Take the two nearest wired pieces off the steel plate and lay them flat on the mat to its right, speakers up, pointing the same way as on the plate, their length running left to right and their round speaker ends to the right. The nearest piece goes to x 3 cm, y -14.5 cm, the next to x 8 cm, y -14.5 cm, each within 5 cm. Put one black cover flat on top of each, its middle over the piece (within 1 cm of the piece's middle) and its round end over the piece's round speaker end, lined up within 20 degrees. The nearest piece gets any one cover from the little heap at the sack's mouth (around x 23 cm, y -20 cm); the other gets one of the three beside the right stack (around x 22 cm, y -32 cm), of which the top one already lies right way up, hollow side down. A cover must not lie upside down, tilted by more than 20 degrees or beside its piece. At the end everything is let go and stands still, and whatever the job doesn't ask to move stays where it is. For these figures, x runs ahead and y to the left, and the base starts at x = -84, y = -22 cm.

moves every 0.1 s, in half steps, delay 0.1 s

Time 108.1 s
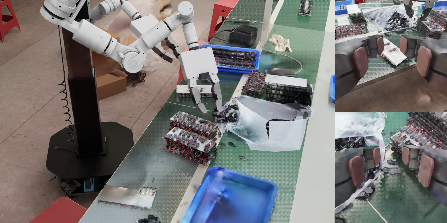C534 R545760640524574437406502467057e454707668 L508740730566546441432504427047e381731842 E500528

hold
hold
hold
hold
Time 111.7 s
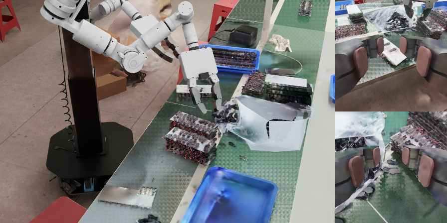C534 R545760640524574437406502467057e454707668 L508740730566546441432504427045e381731842 E500528

hold
hold
hold
hold
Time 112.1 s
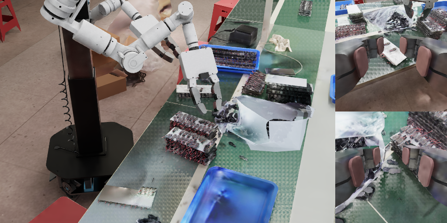C534 R545760640524574437406502467057e454707668 L508740730566546441432504427045e381731842 E500528

R502508502510502499484
R505514505520506499484
R505516505522508499481
R505516507522506501479
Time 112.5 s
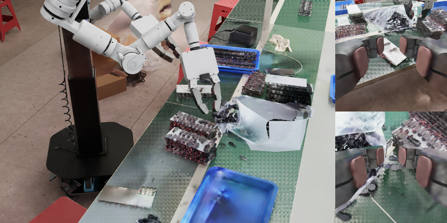C534 R545763642522580444405506470032e454707667 L508740730566546441432504427045e381731842 E500528

R502522502511508495491
R498524498500510488494
R494528499497508490500
R494526501499508492500
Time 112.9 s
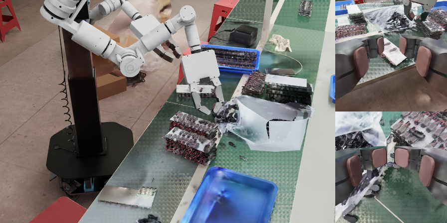C534 R546767641523582448404513477012e453709665 L508740730566546441432504427044e381731842 E500528

R497522496499506492500
R499518492499504494500
R499516490501504496507
R501514490501506496500
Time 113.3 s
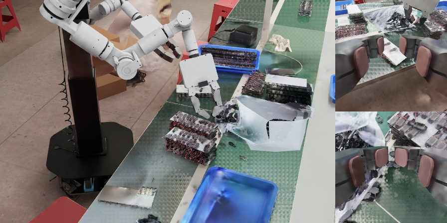C534 R546771641526580446404518481012e449712665 L508740730566546441432504427044e381731842 E500528

R501514492501506496500
R501512494501504496505
R499506496
R499506496
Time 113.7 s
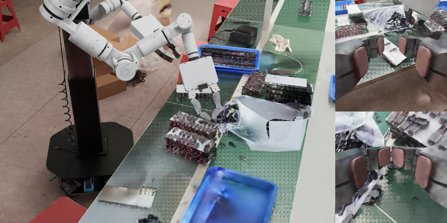C534 R546774640527580446404521484013e448713665 L508740730566546441432504427044e381731842 E500528

R501508496
R501508496
R501508496
R502506496
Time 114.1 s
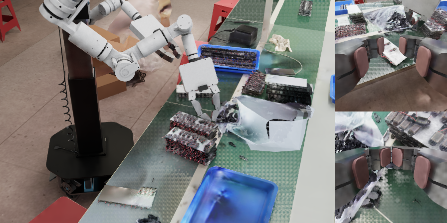C534 R547775639527579446404521484012e447713665 L508740730566546441432504427045e381731842 E500528

R501506496
R500506498
R498506498
R498504498500500500505
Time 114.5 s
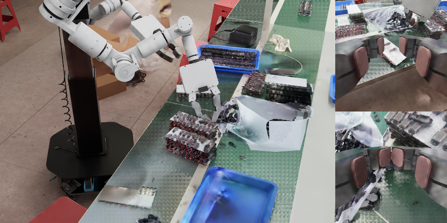C534 R547776638527579446404521484012e447713664 L508740730566546441432504427045e381731842 E500528

R498504498
R500504498
R498504498500500500505
R498504500
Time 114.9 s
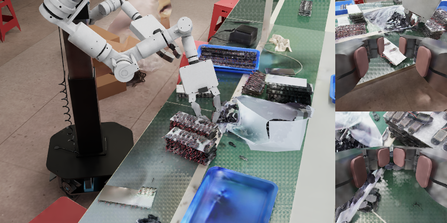C534 R547777638527579446404521484013e447714664 L508740730566546441432504427045e381731842 E500528

R498504500
R500504502
R499504504
R499502504
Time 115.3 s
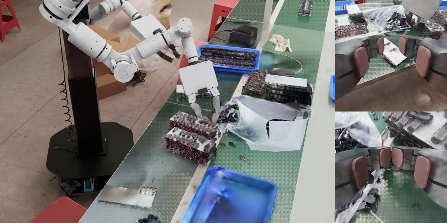C534 R547778638527579445404522484013e446714664 L508740730566546441432504427045e381731842 E500528

R499502504
R502502502
hold
L500500500500500500505
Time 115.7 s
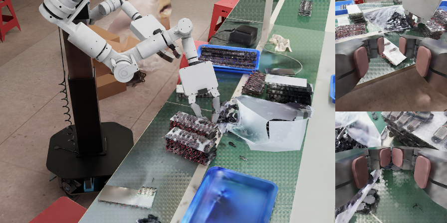C534 R547778638526579445404521484013e446714664 L508740730566546441432504427045e381731842 E500528

hold
hold
hold
hold
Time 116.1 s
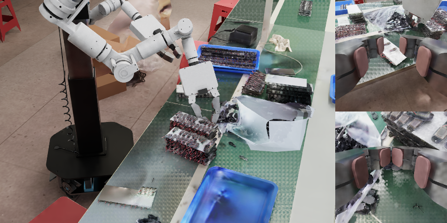C534 R547779638526579445404521484013e446714664 L508740730566546441432504427047e381731842 E500528

hold
hold
hold
hold
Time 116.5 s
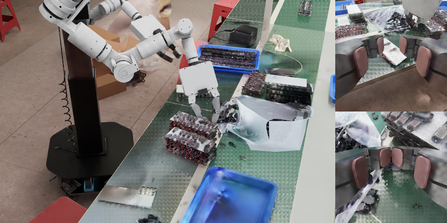C534 R546779638526579445404521484013e446714664 L508740730566546441432504427047e381731842 E500528

hold
hold
hold
hold
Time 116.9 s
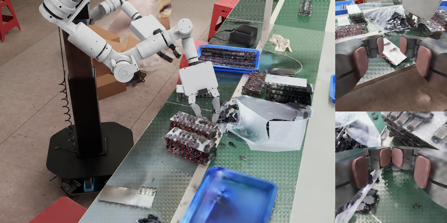C534 R546779638526579445404521484013e446714664 L508740730566546441432504427047e381731842 E500528

hold
hold
hold
hold
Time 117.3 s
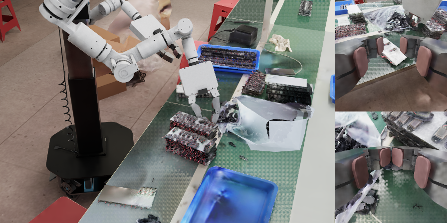C534 R546779638526579445404521484013e446714664 L508740730566546441432504427048e381731842 E500528

hold
hold
hold
hold
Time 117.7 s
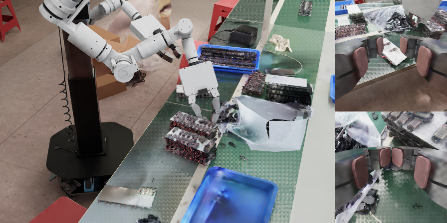C534 R546779638526579445404521484013e446714664 L508740730566546441432504427048e381731842 E500528

hold
hold
hold
hold
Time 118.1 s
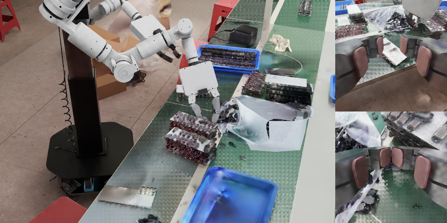C534 R546779638526579445404521484013e446714664 L508740730566546441432504427048e381731842 E500528

hold
hold
hold
hold
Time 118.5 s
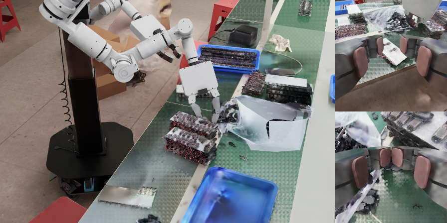C534 R546779638526579445404521484013e446714664 L508740730566546441432504427047e381731842 E500528

hold
hold
hold
hold
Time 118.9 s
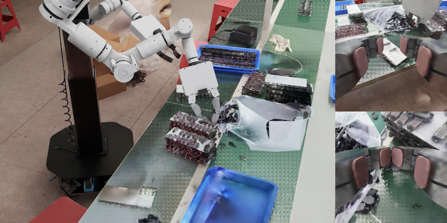C534 R546779638526579445404521484013e446714664 L508740730566546441432504427047e381731842 E500528

hold
hold
hold
hold
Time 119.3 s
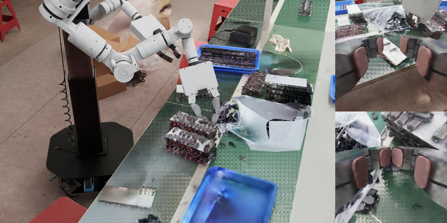C534 R546779638526579445404521484013e446714664 L508740730566546441432504427047e381731842 E500528

hold
hold
hold
hold
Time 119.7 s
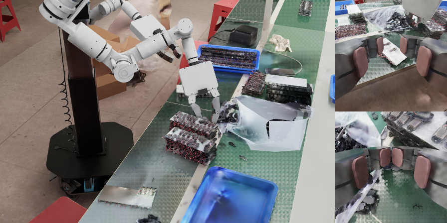C534 R546779638526579445404521484013e446714664 L508740730566546441432504427047e381731842 E500528

hold
hold
hold
hold
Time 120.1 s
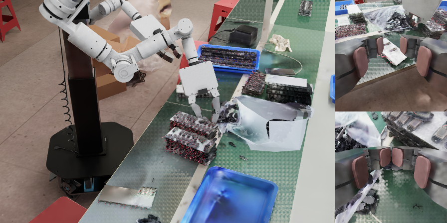C534 R546779638526579445404521484013e446714664 L508740730566546441432504427046e381731842 E500528

hold
hold
hold
hold
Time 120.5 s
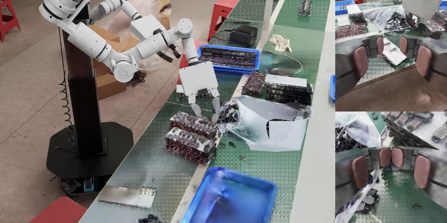C534 R546779638526579445404521484013e446714664 L508740730566546441432504427046e381731842 E500528

hold
hold
hold
hold
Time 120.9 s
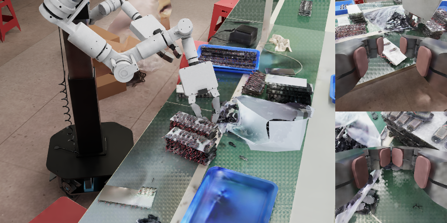C534 R546779638526579445404521484013e446714664 L508740730566546441432504426046e381731842 E500528

hold
hold
hold
hold
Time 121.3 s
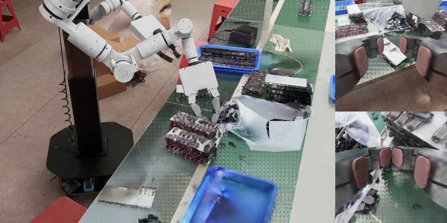C534 R546779638526579445404521484013e446714664 L508740730566546441432504426046e381731842 E500528

hold
hold
hold
hold
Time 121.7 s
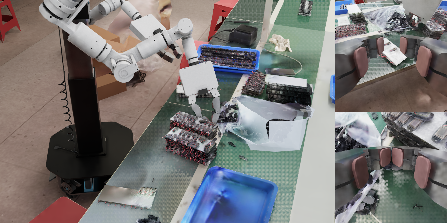C534 R546779638526579445404521484013e446714664 L508740730566546441432504426046e381731842 E500528

hold
hold
hold
hold
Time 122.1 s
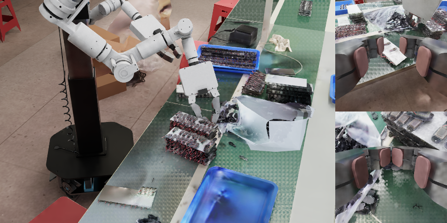C534 R546779638526579445404521484013e446714664 L508740730566546441432504426046e381731842 E500528

hold
hold
hold
hold
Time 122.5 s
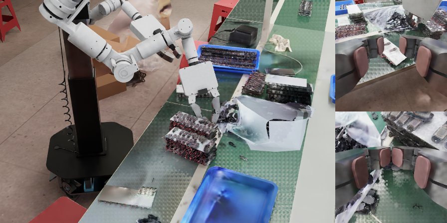C534 R546779638526579445404521484013e446714664 L508740730566546441432504426045e381731842 E500528

hold
hold
hold
hold
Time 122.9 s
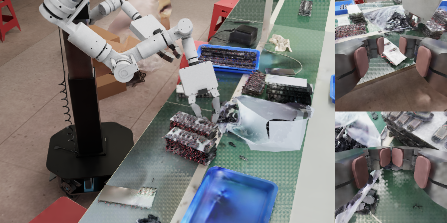C534 R546779638526579445404521484013e446714664 L508740730566546441432504426045e381731842 E500528

hold
hold
hold
hold
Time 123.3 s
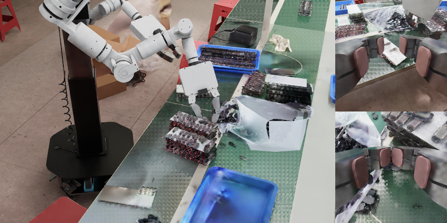C534 R546779638526579445404521484013e446714664 L508740730566546441432504426045e381731842 E500528

hold
hold
hold
hold
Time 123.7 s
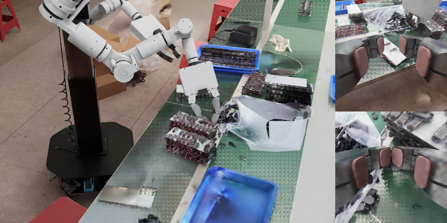C534 R546779638526579445404521484013e446714664 L508740730566546441432504426046e381731842 E500528

hold
hold
hold
hold
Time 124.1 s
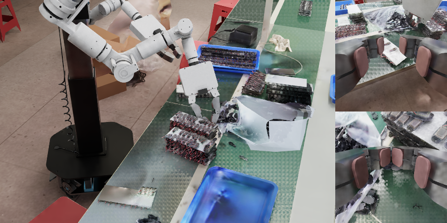C534 R546779638526579445404521484013e446714664 L508740730566546441432504426046e381731842 E500528

hold
hold
hold
hold
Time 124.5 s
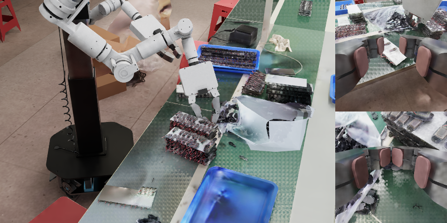C534 R546779638526579445404521484013e446714664 L508740730566546441432504426046e381731842 E500528

hold
hold
hold
hold
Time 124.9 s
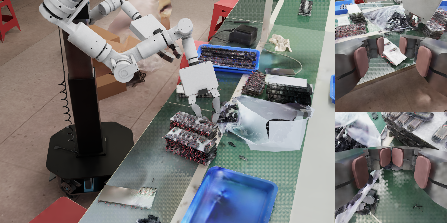C534 R546779638526579445404521484013e446714664 L508740730566546441432504426046e381731842 E500528

R495498505
R491498511
R488498515
R486500514
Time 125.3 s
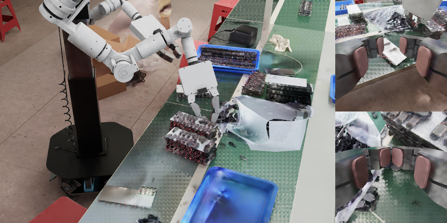C534 R546778639526580446404522485013e446714665 L508740730566546441432504427047e381731842 E500528

R486502514502498502500
R486504514504498502500
R486504516504498501500
R486504516504498502500
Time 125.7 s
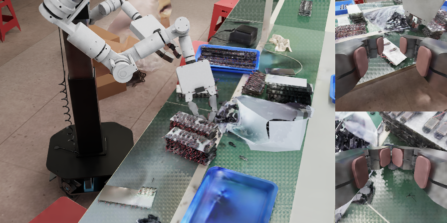C534 R543779642526580447404521484013e444715665 L508740730566546441432504427047e381731842 E500528

R486502514505494505500
R488500513507492505500
R494500515505492507500
R497498520503492506500
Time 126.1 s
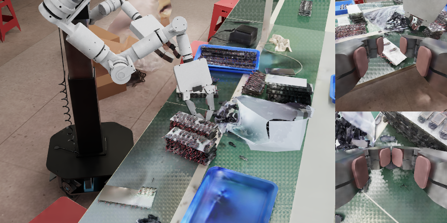C534 R540779646526583452404518480013e443716665 L508740730566546441432504427047e381731842 E500528

R499496524503492504500
R500498516
R498500514502496502500
R496500516501494504500
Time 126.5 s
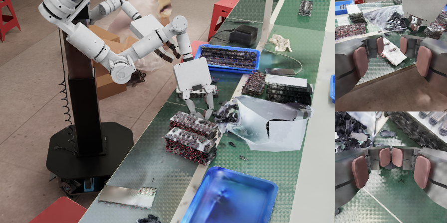C534 R539779649525585454404515476013e443716665 L508740730566546441432504427048e381731842 E500528

R496500516501492504500
R497500512502494502500
R502490500497488506500
R505480491495480511500
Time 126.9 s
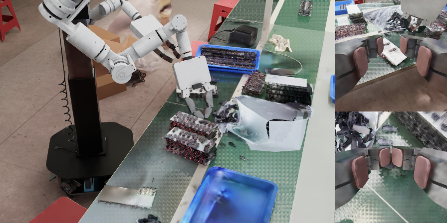C534 R539779652525586456405513470013e444715665 L508740730566546441432504427048e381731842 E500528

R498476488495480511518
R489476489495484509518
R485480490495486507506
R493488495498492504500
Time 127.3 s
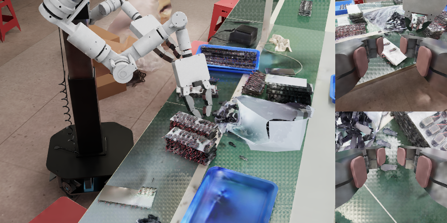C534 R537775650524587456410504457029e445715663 L508740730566546441432504427048e381731842 E500528

R498496498
hold
hold
hold
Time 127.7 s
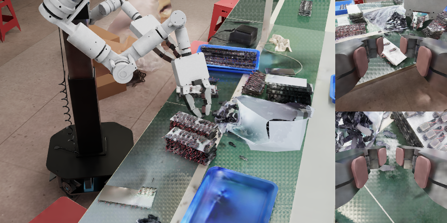C534 R537774650525587456411503455029e446715662 L508740730566546441432504427048e381731842 E500528

hold
hold
hold
hold
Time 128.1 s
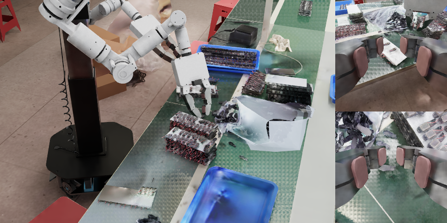C534 R537774650525587456411503455030e446715662 L508740730566546441432504427047e381731842 E500528

hold
hold
hold
hold
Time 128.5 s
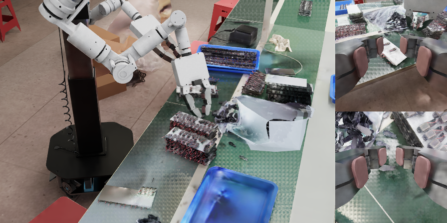C534 R537774650525587456411503455030e446715662 L508740730566546441432504427047e381731842 E500528

hold
hold
hold
hold
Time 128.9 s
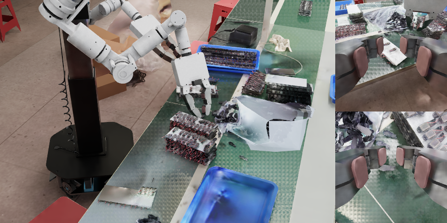C534 R537774650525587456411503455030e446715662 L508740730566546441432504427046e381731842 E500528

hold
hold
hold
hold
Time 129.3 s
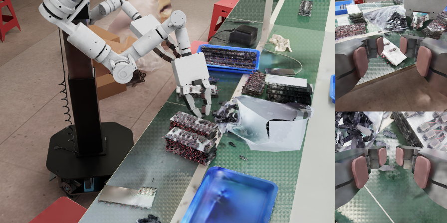C534 R537774650525587456411503455030e446715662 L508740730566546441432504427046e381731842 E500528

hold
hold
hold
hold
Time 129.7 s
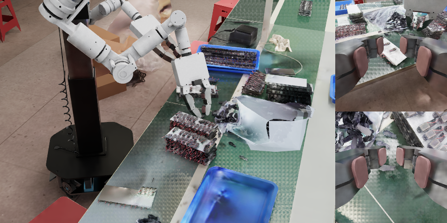C534 R537774650525587456411503455030e446715662 L508740730566546441432504427046e381731842 E500528

hold
hold
hold
hold
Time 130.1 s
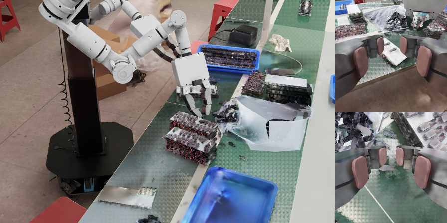C534 R537774650524587456411503455030e446715662 L508740730566546441432504427046e381731842 E500528

hold
hold
hold
hold
